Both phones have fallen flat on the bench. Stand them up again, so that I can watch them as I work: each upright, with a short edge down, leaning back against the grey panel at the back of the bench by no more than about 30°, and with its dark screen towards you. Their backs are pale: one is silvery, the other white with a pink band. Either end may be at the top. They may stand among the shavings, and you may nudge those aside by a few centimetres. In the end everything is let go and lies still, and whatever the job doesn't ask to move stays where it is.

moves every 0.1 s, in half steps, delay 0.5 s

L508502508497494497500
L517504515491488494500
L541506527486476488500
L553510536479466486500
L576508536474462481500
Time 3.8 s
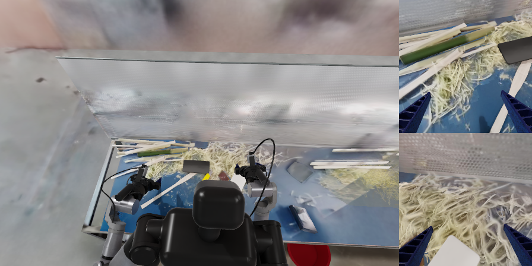C556 R570787386492559580599499511104e574781280 L435787368526558577595499469103e412762254

L580508533472454479500
L584510525471452476500
L584512519469452476500
L581514521469452478500e497454642
L580514524469452478500e437398651
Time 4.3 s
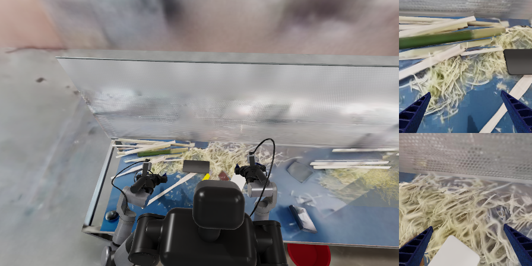C556 R570787386492559580599499511104e574781280 L443791374511570571599486499103e417769272

L567520527463444482500e451378655
L572522533460438480500e507396642
L573520539460436480500e551422618
L571516539464442481500e576454583
L572516533466448479500
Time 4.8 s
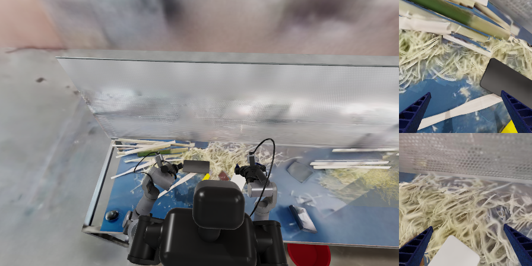C556 R570787386492559580599499511104e574781280 L464794379502585552584470546103e429769307

L571516530466448479500
L563514526470452480500
L556512522473460483500e547462533
L539508516482472489500e522460526
L519504515491482496500
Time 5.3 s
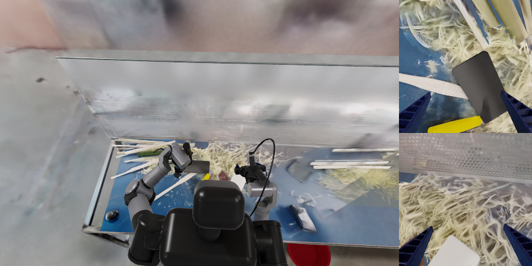C556 R570787386492559580599499511104e574781280 L483800386502598520542481589103e435752332

L507504506495492497500
L504500501
hold
hold
hold
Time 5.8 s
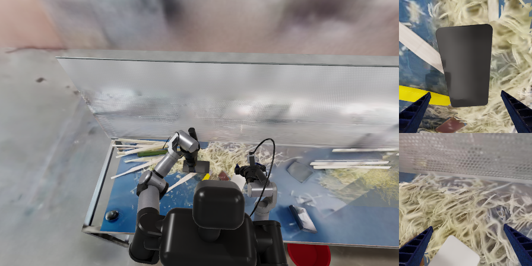C556 R570787386492559580599499511104e574781280 L496803392511599502509497600103e448746339

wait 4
L502514500
L502528500
L499544498500498502500
L499552498
L499542496e492502498
L499530496e489496501
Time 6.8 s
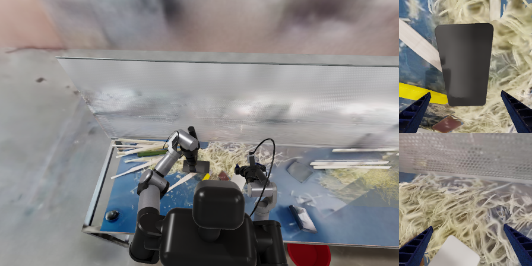C556 R570787386492559580599499511104e574781280 L497803392513599501509498600103e449746340

L491518502
L496512499
L496508499
L497508497
L499506498
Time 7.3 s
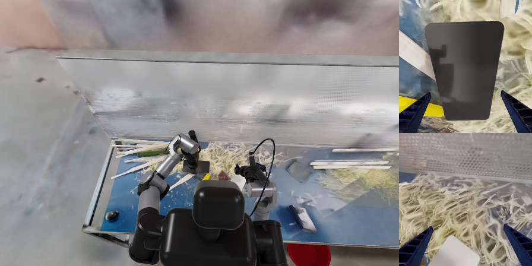C556 R570787386492559580599499511104e574781280 L497813392512599501508498600103e449748339

L499506498
L499504498
L498504500
hold
hold
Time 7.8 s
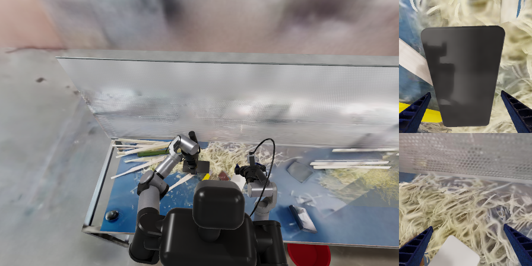C556 R570787386492559580599499511104e574781280 L497814392512599501507498600103e448747339

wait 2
L500500500500500500460
L500500500500500500460
L500500500500500500460
L500500500500500500460
L500500500500500500460
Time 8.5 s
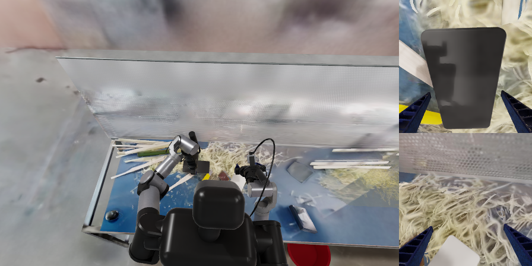C556 R570787386492559580599499511104e574781280 L497815392512599501508498600103e448747339

L500500500500500500460
R499504498494504500500 L500494500
R498506493489508503500 L500488500
R488510489478512507500e522490545 L500466500
R488518483469520509500e529484563 L500446502
